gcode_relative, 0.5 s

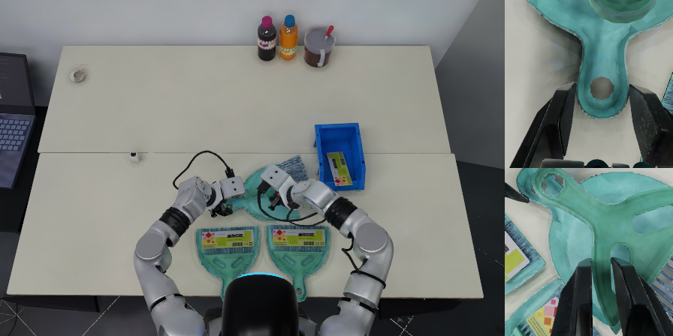R 362 -27 74, 26 45 -85, 81 -59 -7, 14. L 358 95 25, 12 -39 -91, -96 -30 1, 40. Camera -30 0 1117, 41 3 -91, 2 -100 -2

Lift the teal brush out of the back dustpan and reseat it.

T1 G91 G1 X-0.3 Y0.0 Z0.6 A0.0 B0.0 C0.0 S0.0
T2 G91 G1 X0.0 Y0.0 Z0.0 A0.0 B0.0 C0.0 S30.0
